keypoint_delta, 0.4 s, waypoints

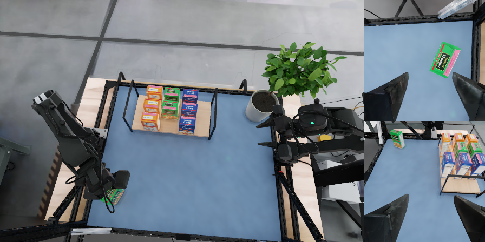R 295 699 246, -78 63 4, 6 1 100, 60. L -261 816 80, 11 95 -30, -99 13 7, 60. Camera 1016, 1 92 39, 100 -2 0

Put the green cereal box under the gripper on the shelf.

R500500500500500496500500505 L495556459459499571451522505
